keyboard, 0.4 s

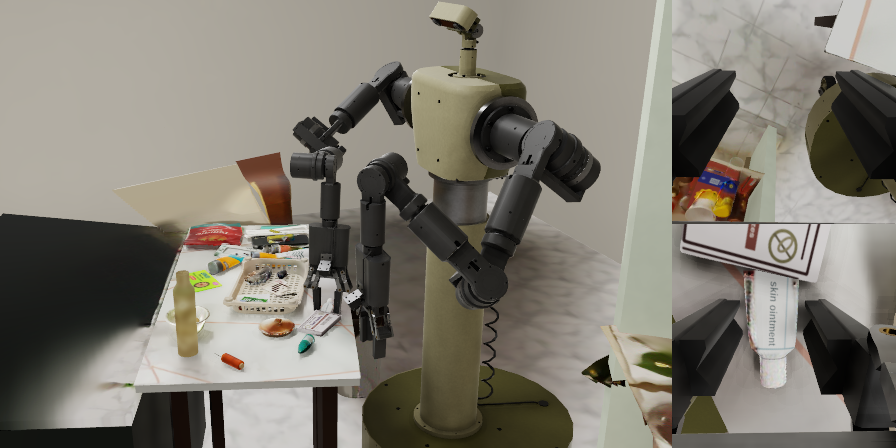R -21 839 1724, -3 99 -10, -97 -1 23, 37. L 72 755 1378, 1 100 4, -34 -4 94, 53. Camera 853, 0 34 94, 100 0 0

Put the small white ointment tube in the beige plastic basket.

R> r1 q1 x9 L> z2
